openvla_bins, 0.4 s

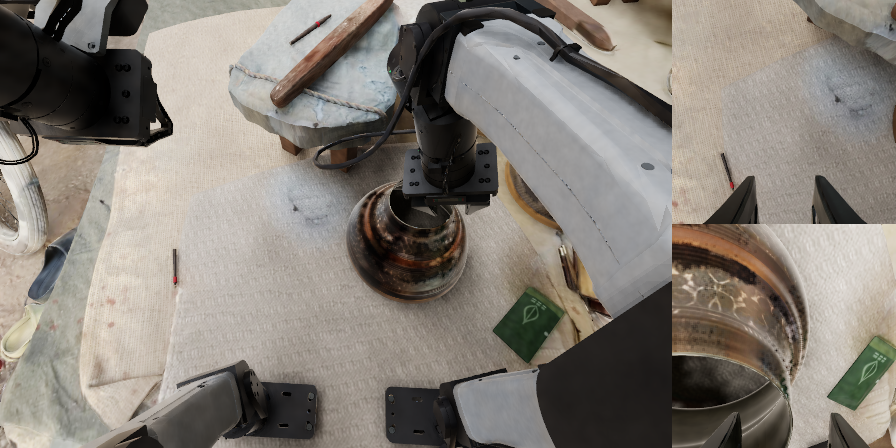R 157 -25 455, 32 45 83, 93 -1 -36, 41. L -190 -101 334, 6 -3 100, 100 5 -6, 28. Camera 579, -3 -44 -90

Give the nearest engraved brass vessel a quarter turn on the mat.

128 132 136 127 128 128 105 128 128 128 128 128 128 72
